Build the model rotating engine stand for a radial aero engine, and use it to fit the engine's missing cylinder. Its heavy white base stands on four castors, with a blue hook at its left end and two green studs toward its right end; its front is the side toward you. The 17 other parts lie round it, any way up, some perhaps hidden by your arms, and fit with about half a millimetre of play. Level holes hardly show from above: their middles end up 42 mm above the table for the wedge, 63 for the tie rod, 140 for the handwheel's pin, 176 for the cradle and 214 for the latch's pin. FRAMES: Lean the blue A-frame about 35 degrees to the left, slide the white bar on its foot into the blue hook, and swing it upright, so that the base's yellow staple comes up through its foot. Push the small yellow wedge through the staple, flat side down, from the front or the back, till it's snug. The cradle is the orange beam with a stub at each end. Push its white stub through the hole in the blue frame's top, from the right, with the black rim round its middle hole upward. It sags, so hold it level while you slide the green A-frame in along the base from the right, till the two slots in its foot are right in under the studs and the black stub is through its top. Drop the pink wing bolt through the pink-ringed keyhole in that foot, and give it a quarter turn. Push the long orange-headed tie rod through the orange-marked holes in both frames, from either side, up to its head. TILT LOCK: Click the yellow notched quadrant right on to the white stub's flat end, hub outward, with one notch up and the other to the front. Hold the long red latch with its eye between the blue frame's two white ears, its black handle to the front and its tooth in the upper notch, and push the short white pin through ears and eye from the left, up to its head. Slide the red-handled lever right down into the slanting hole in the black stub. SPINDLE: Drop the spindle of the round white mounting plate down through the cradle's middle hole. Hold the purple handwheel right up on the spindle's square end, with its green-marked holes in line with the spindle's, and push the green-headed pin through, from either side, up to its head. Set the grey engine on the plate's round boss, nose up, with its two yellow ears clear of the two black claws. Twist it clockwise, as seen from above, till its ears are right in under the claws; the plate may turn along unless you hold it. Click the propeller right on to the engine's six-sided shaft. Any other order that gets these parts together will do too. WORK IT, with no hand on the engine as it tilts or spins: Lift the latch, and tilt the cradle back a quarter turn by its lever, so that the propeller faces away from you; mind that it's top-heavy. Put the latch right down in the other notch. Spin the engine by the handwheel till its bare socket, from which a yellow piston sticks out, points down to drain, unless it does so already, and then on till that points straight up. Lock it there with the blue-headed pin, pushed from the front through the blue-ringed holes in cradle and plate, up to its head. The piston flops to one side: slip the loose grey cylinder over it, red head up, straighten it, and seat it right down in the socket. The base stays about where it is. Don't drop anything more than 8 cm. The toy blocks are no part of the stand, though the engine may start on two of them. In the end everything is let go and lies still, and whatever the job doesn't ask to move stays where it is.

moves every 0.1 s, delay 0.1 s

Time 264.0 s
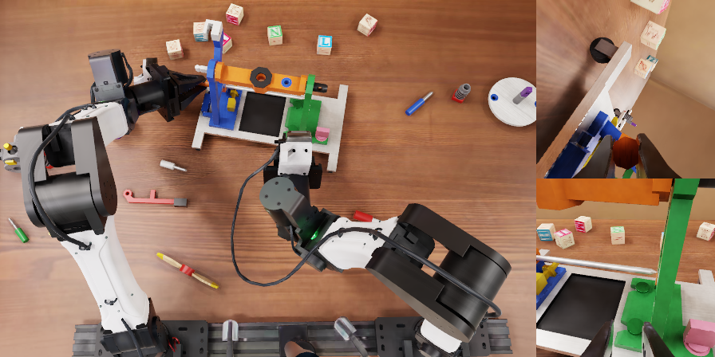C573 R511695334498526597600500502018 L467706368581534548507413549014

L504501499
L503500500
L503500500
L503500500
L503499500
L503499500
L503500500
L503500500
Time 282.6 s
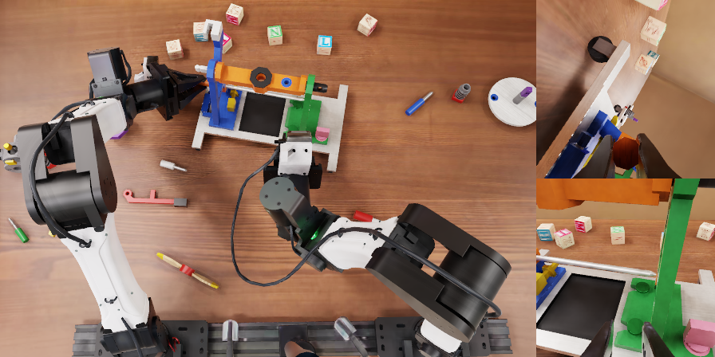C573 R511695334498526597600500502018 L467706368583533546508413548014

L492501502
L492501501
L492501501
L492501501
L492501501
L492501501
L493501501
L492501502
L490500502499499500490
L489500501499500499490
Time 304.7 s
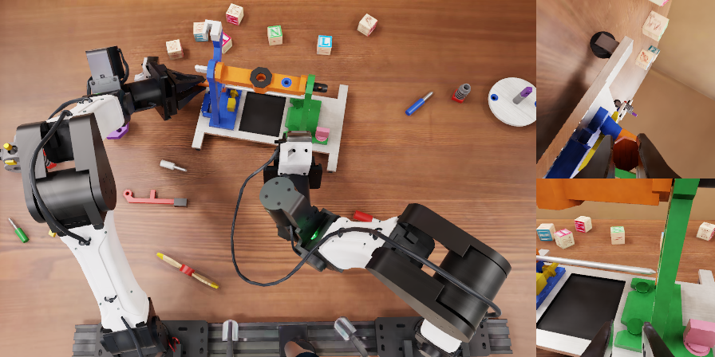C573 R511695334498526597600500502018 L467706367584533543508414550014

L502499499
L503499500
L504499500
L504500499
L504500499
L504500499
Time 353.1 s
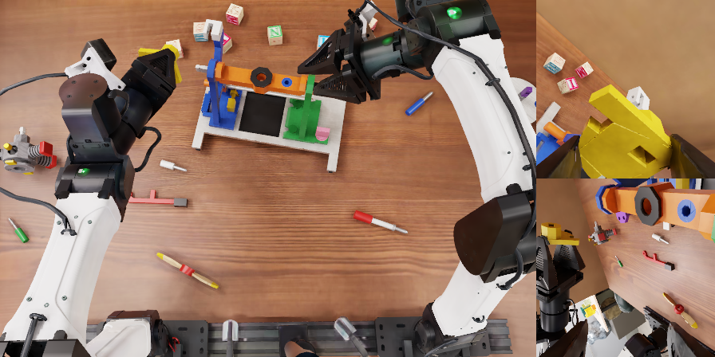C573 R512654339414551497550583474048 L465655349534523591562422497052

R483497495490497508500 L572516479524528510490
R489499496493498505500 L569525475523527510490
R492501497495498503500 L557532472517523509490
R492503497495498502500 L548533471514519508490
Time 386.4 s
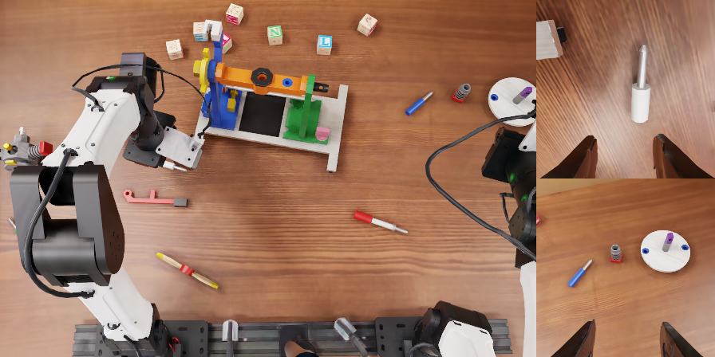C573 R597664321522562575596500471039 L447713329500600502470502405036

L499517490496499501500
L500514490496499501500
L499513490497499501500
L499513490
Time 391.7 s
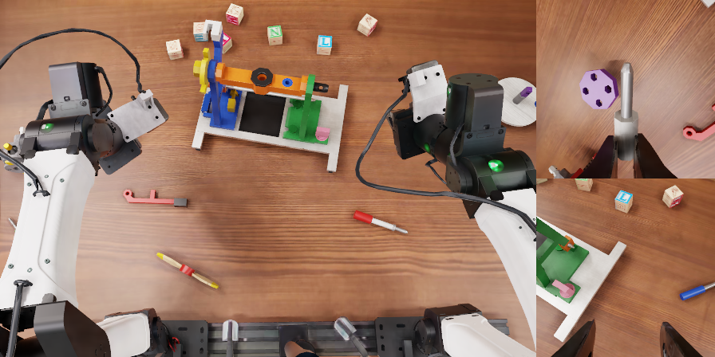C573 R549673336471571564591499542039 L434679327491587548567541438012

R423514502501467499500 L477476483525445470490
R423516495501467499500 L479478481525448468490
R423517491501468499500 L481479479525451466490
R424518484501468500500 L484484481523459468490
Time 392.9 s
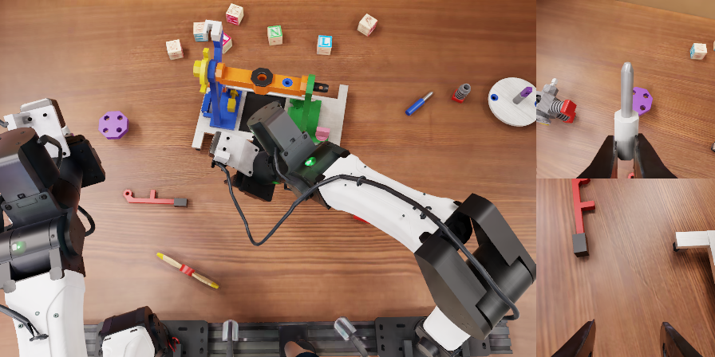C573 R477701312434574511517501599039 L424660317475560576595501531012

R454526478500485502500 L497512500498498497490
R467520489501491502500 L497512500498499498490
R476514496501495502500 L498509500
R486506500501497502500 L500504500
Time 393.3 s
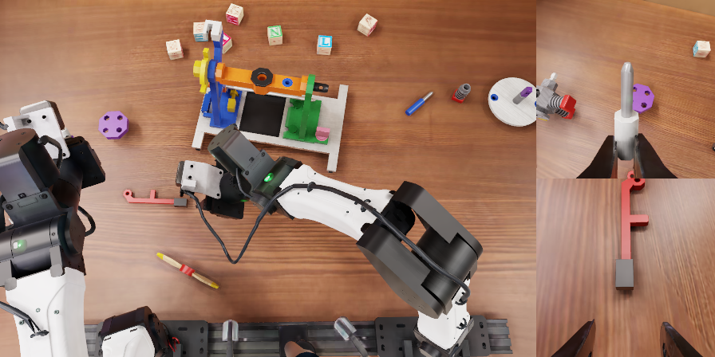C573 R466710306433574502505501600039 L423662316475561575595500533012

R491501501
R494499501
R494498501
R495499501
R495499501
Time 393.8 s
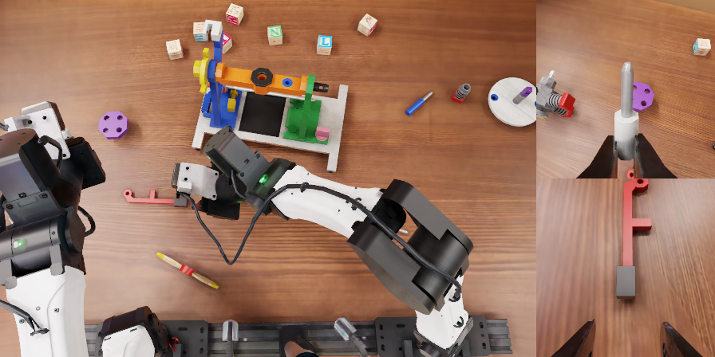C573 R465711307432574503504501600039 L423663316475562575595499532012

R496499500
R497500499
R498500499
hold
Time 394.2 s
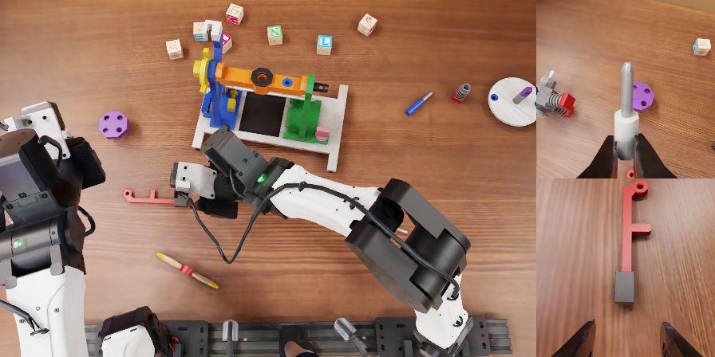C573 R464711307432573502503500600039 L423663316475562575595499532012

hold
hold
R494507500
R488513501
R488515500
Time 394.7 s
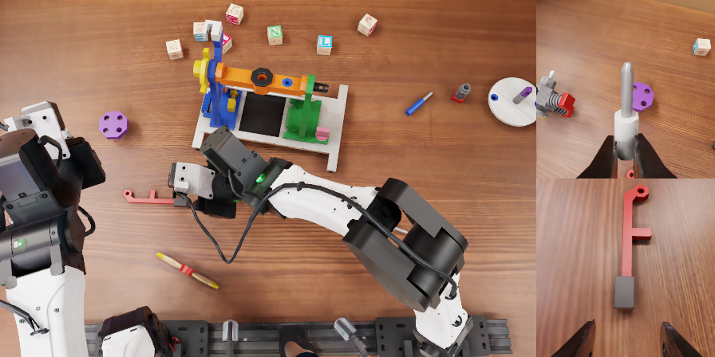C573 R461712307431572502502500600039 L423663316475562575595499532012

R491514500499502498500
R492510502500503499500
R493508503500503499500
R495509504500504498500
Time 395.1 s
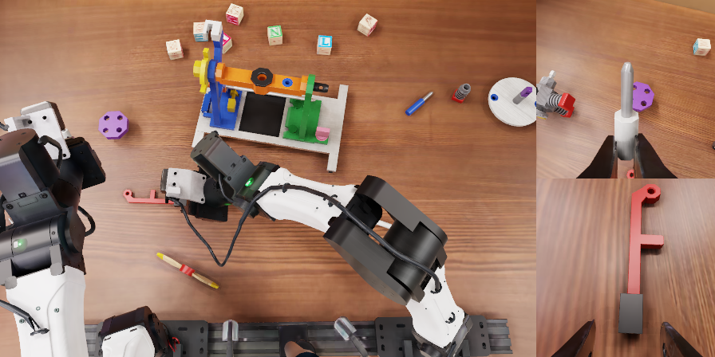C573 R458716306431572500500500600039 L423663316475562575595499532012

R498507504500504498500
R498507505500504498500
R497506505500504499500
R496508505500504499500
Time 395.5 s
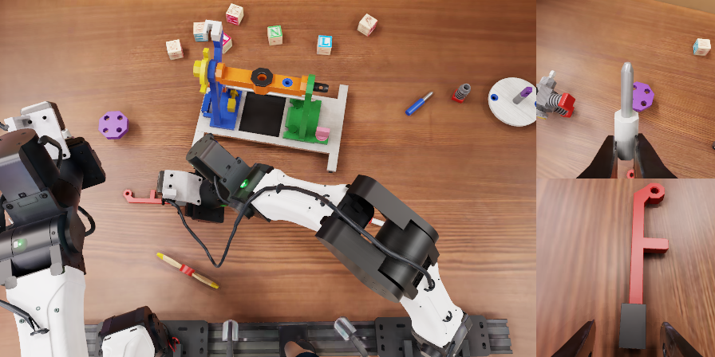C573 R456718306431572500500499600039 L423663316475562575595499532012

R498508504499504498500
R500506504499504498500
R502503504500504498500
R503502504500504498500
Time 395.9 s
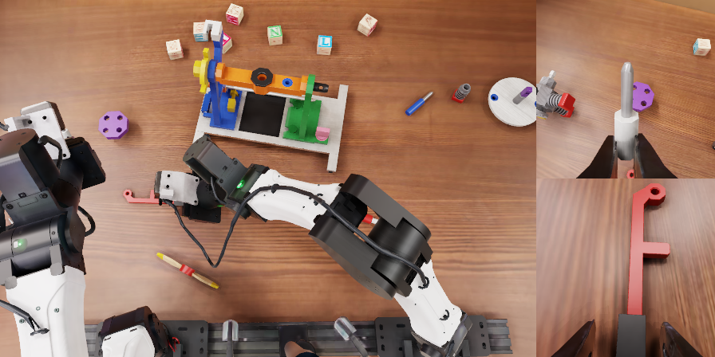C573 R455719306431572500500500600039 L423663316475562575595499532012

R503502504500504498500
R503502503500504498500
R502501503500504499500
R502501502
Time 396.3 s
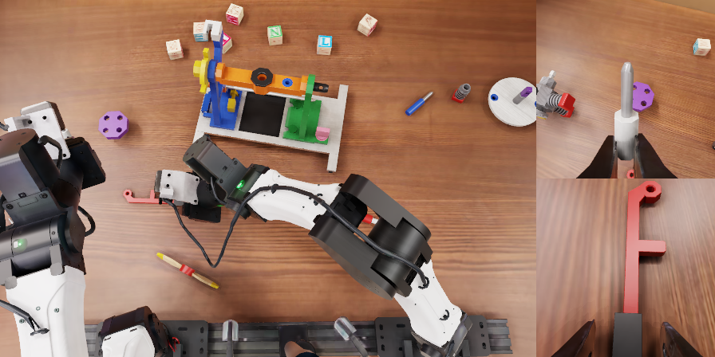C573 R455719307432573502502499600039 L423663316475562575595499532012

hold
hold
hold
hold
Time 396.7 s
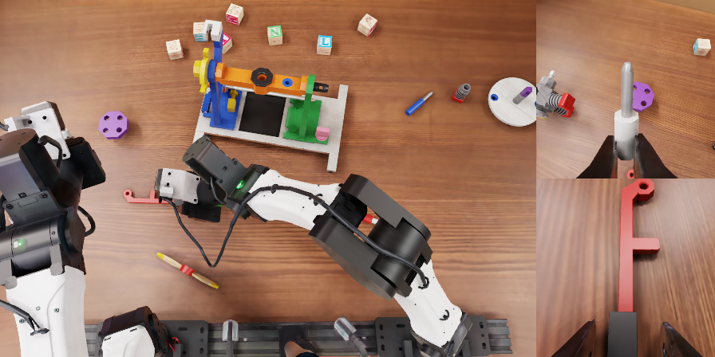C573 R455719307432573503504499600039 L423663316475562575595499532012

R501501498499499500468
R501501498499499499468
R501501498499499499486
R501501498500499500492
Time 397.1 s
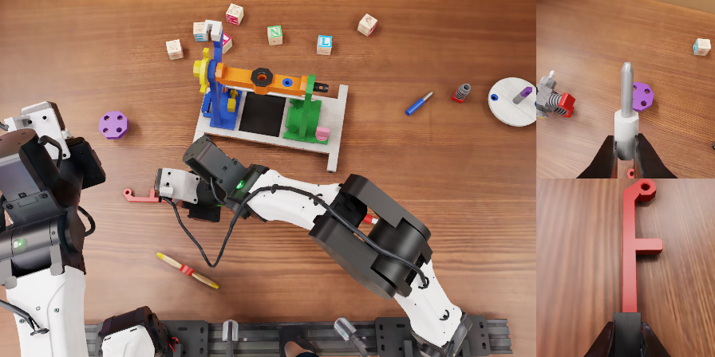C573 R455719307432573503504499600015 L423663316475562575595499532012

R501501498500499500492
R501501498500499499492
R502490498
R502479498499500499490
R501473499
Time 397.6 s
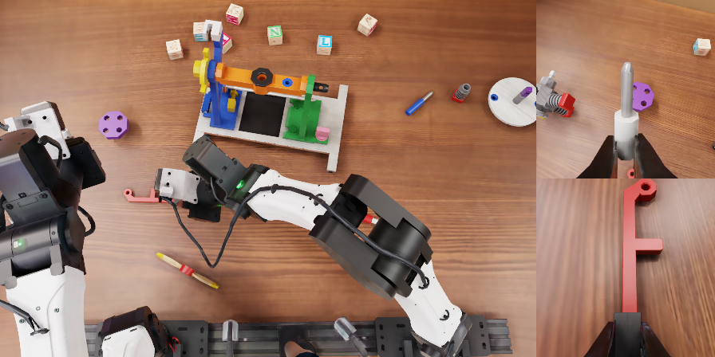C573 R456719307433575502504501600015 L423663316475562575595499532012

R498468501
R495472504503500503490
R492473506503500505490
R491475507504500505490
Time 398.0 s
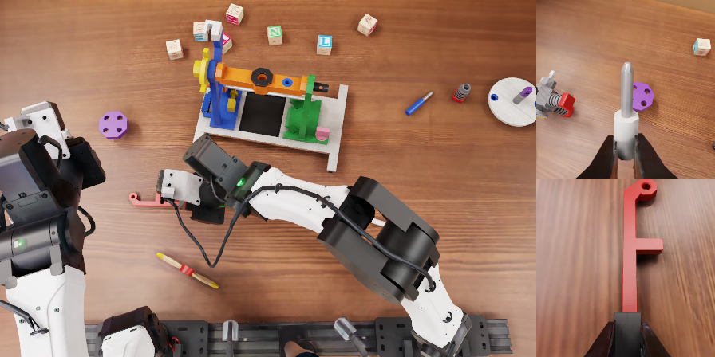C573 R458718305436577500504503600015 L423663316475562575595499532012

R491475506504500505490
R491475507504500505490
R491475507504500505490
R492478506504500505490
R495486503502500503490
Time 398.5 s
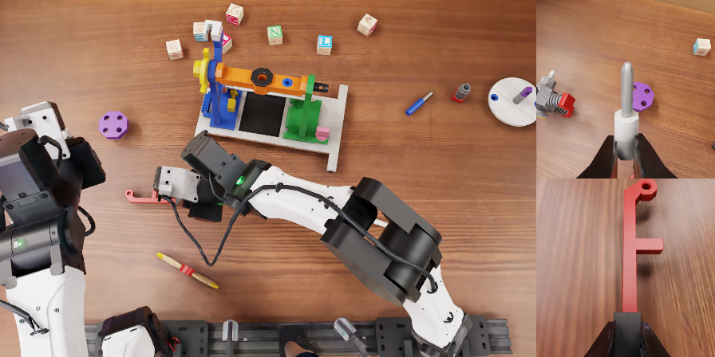C573 R456713306433575502504501600015 L423663316475562575595499532012

R498495501
hold
hold
hold
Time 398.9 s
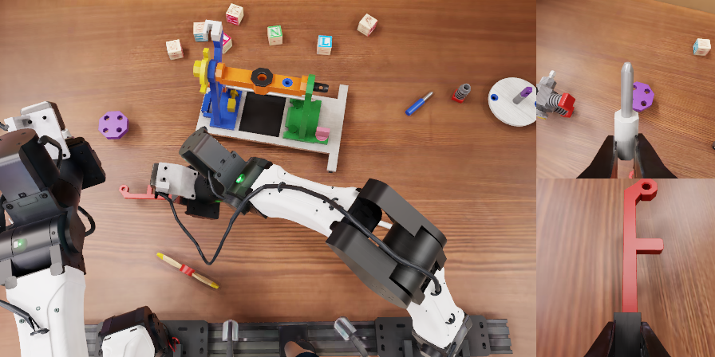C573 R456711307433574502504500600015 L423663316475562575595499532012

R505490500500502501490
R510479500499505502490
R522460499498513506490
R534453497495521508490
R542454499492530513490
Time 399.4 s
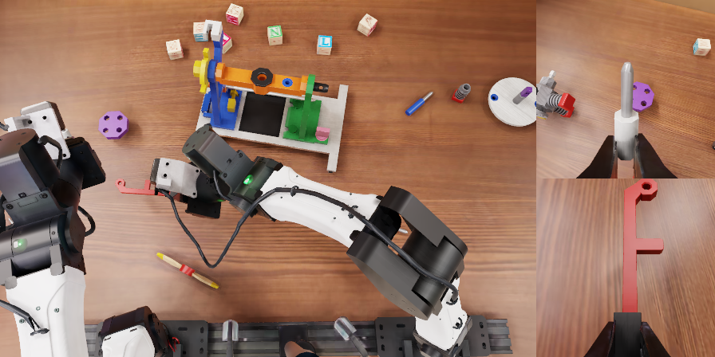C573 R460694305425566510514500599015 L423663316475562575595499532012

R545459503488536517490
R546468508482541521490
R544475514479543525490
R538480521476541528490
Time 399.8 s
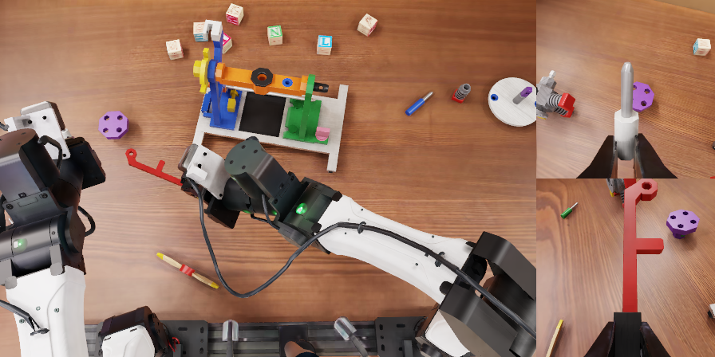C573 R469677305417547530540514590015 L423663316475562575595499532012

R534484526474539530490
R528488528474535530490 L502495508497506504490
R524490528475531530490 L504491515494511509490
R520491529477527530490 L506479529491522517490
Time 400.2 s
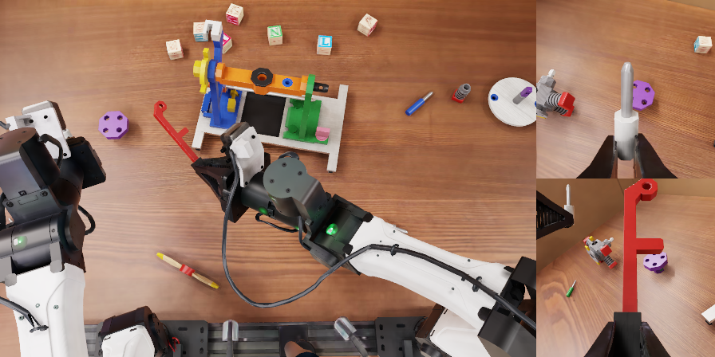C573 R474664310416524549554548569015 L423665318476565572595502530012

R518492530479524530490 L510467540490531524490
R515495532479521530490 L513466550489538528490
R512502534479519529490 L516471554488543530490
R507510537478516529490 L519478556488546531490
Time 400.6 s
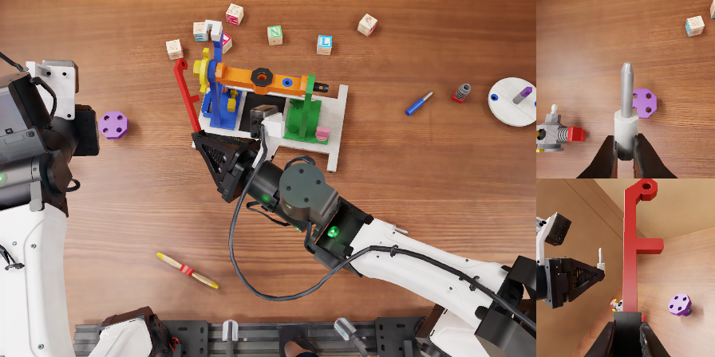C573 R476652317421501562541575551015 L425658332484572567597525496012

R504509539479514531490 L521482557489548531490
R500506542481513532490 L524489556491550530490
R498505544482512533490 L525493555492551529490
R496514545484510532490 L528501553493552528490
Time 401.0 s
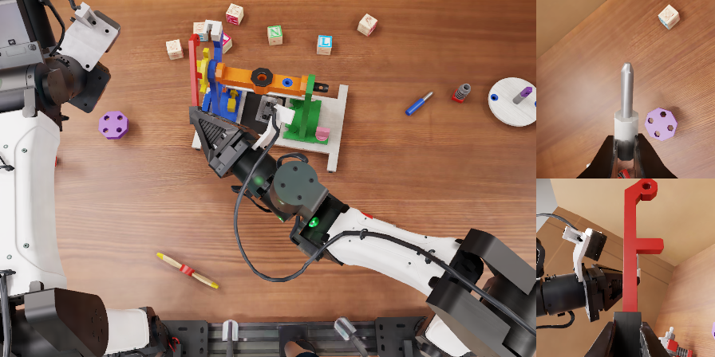C573 R473648326430484570514592536015 L430657350493580560573545449012

R495523546484508531490 L530505552494552527490
R498534541486506522490 L532511547495552525490
R501539535488505515490 L533514544496551524490
R505538527492504508490 L530514536498545520490
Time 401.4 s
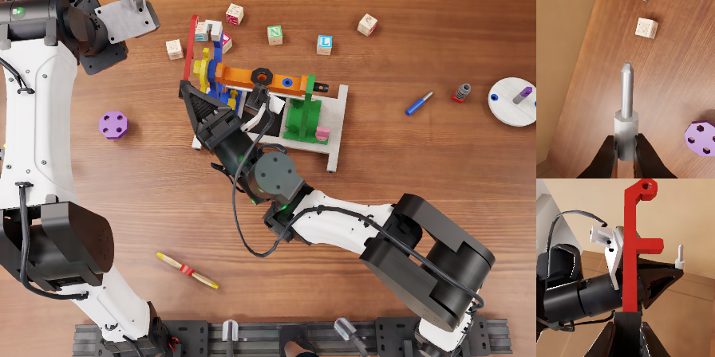C573 R469653336439473575487596525015 L438664368502586552522550416012

R506537522495503504490 L528513530499540516490
R507536519496503500490 L523508520500531511490
R506535518496503499490 L519504514501524508490
R505528515497503498490 L514499508502516504490
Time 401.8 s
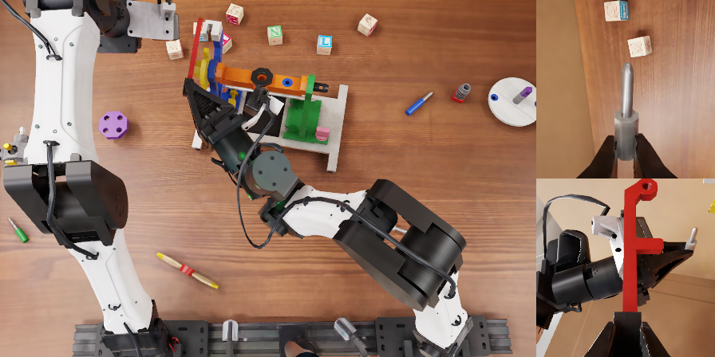C573 R469658339441472576484596523015 L442669374505588548493548413012

R505522512497502498490 L512496505502510502490
R506518511498502498490 L510495503501507500490
R506517511498502498490 L510496503501505499490
R506517511498503498490 L510497503501504498490
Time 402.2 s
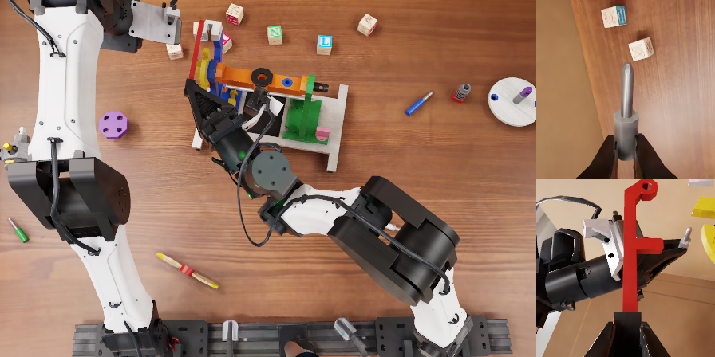C573 R470659340441472576484596522015 L443668375506587548486549414012

R506518510498503498490 L509498502501503498490
R504516508498502498490 L508498502501503498490
R503510505 L505498501
R502505502 L503499501
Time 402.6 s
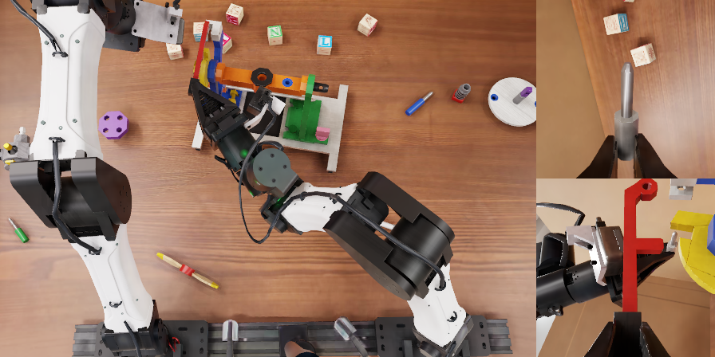C573 R471663342442475578486597521015 L445668375509587549485550414012

R501502500
R500502500
R500502500
R500502499
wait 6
R499504502501500499490
R499505504502500498490
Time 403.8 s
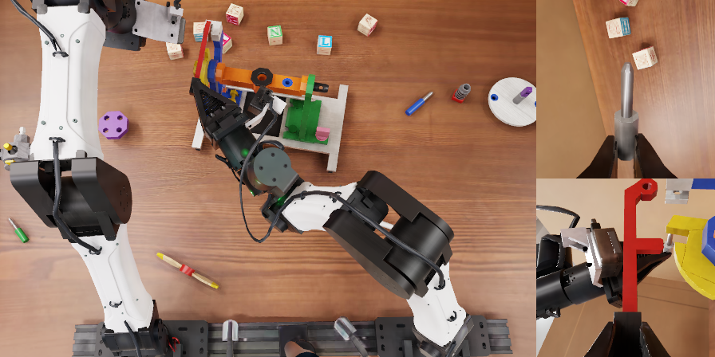C573 R471663342442474578486597522015 L446668375509587549484550415012

R499505505502500498490
R500501506504501498490
R499502507505501498490
R499502506504501497490
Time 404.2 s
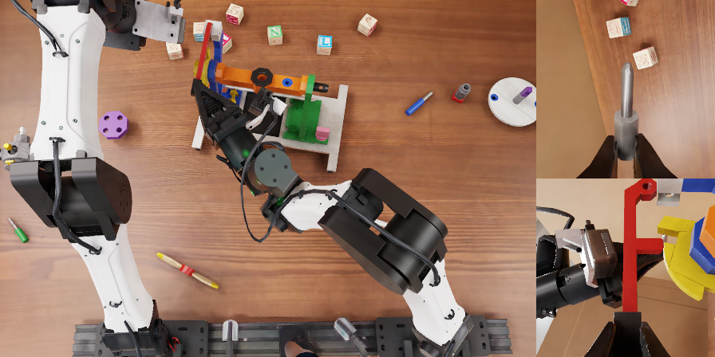C573 R471665343443472577486596524015 L446668375509587549484550415012

R499501505503500497490
R499501503502500497490
R499501503
R499501503
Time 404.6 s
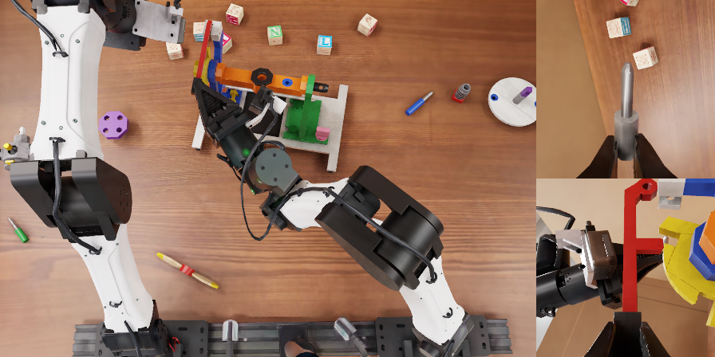C573 R471665344443472577486596525015 L446668375509587549484550415012

R499500503
R499500503
hold
hold
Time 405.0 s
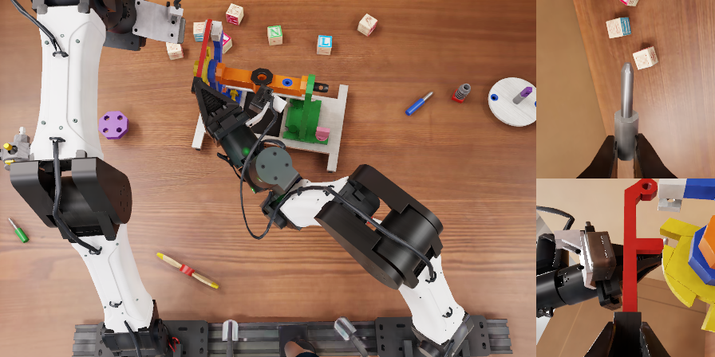C573 R471666344442472577488596526015 L446668375509587549484550415012

hold
hold
hold
R500498499
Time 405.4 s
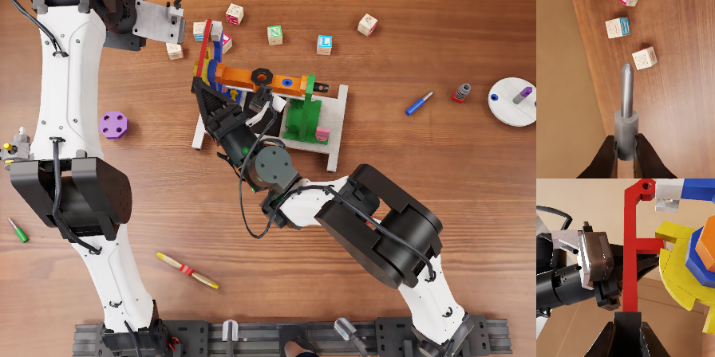C573 R471666345442472577488596526015 L446668375509587549484550415012

R500498499
R500499500
R500499500
R499500500502500500490
R499501500
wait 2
R500499497
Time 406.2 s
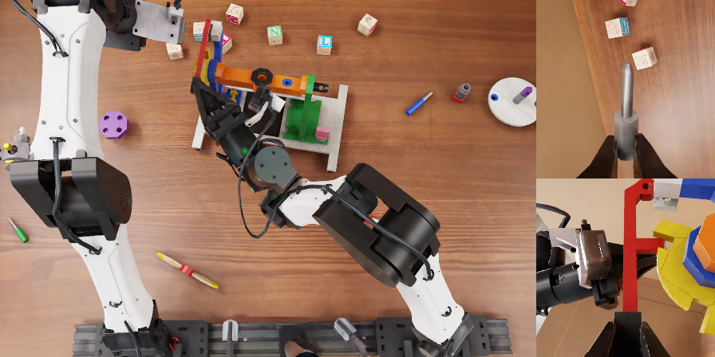C573 R470667345442472576489596527015 L446668375509587549484550415012

R498500494
R498501493
R498502493
R499503493
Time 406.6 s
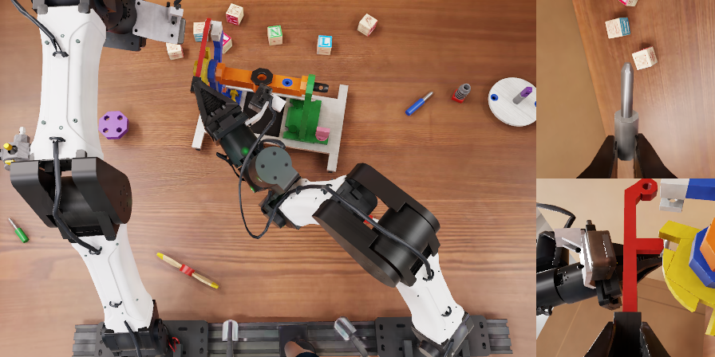C573 R471666344442471576489595528015 L446668375509587549484550415012

R499503493
R498504493
R498504493
R498504493
R498504493
R498504493
R498505494
R500505496
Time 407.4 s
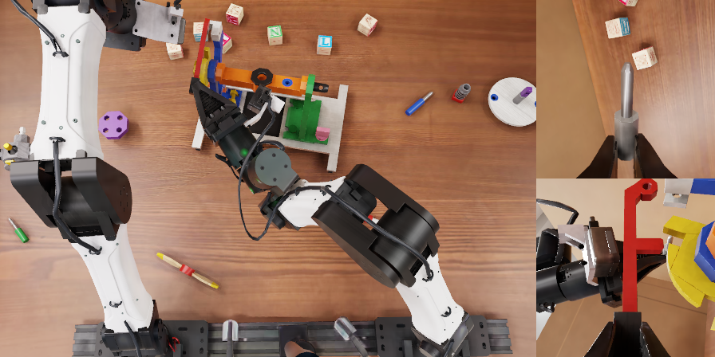C573 R470666343442470576488595528015 L446668375509587549484550415012

R502503498
R502502500
R501502500
R501502500
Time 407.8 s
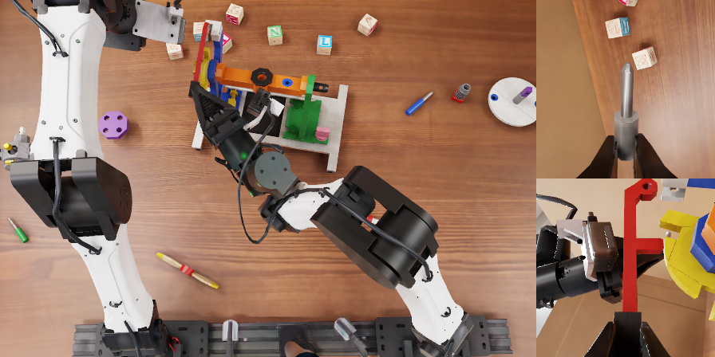C573 R470666342442470576488595528015 L446668375509587549484550415012

R501502500
R501502501
R501501501
R501501501
R501501501
R501501501
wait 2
R504501501498500500490
R506500502497500500490
R506501502
R505500503499500502490
R504500503
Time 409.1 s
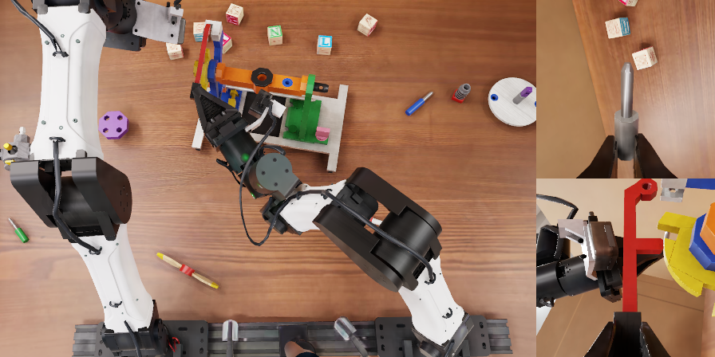C573 R471666342442472576489596527015 L446668375509587549484550415012

R503501503
R501502500
R499502497
R500503498
R500503498
R500504497
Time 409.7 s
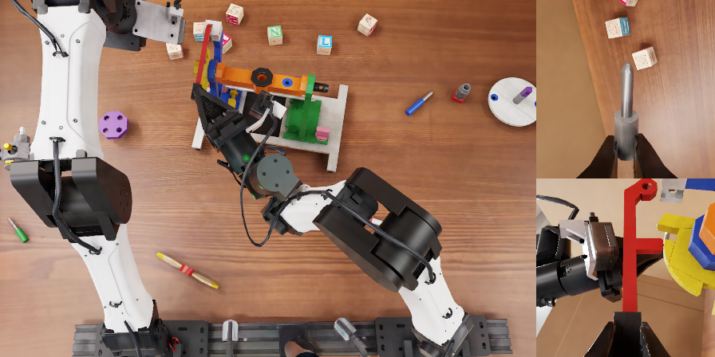C573 R471666341442471576489595528015 L446668375509587549484550415012

R499503497
R500503499
R500503500
R500502500
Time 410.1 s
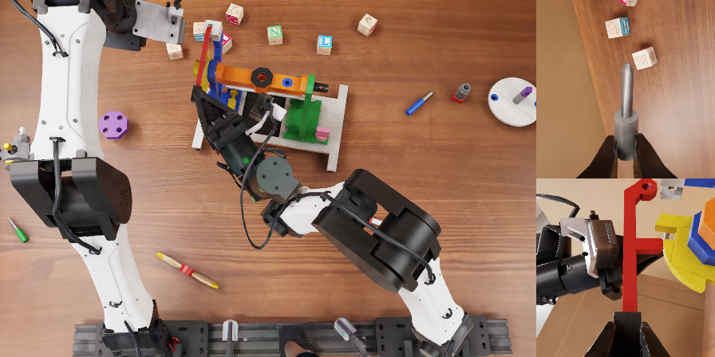C573 R471666341442471576489595528015 L446668375509587549484550415012

R500502500
R500503501
R500503501
R500502501
R500503501
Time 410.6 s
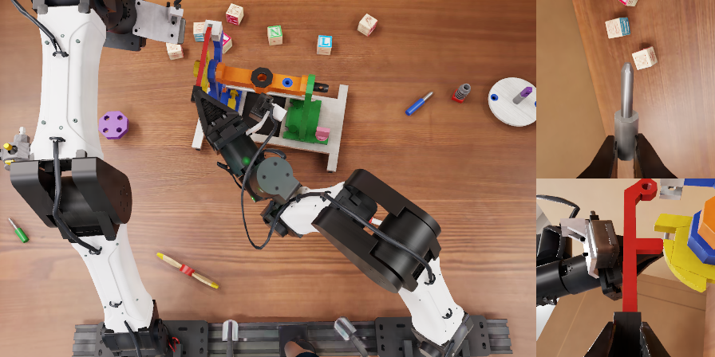C573 R471666340442471576488595527015 L446668375509587549484550415012

R499503501
R499503501
R499503501
R499503501
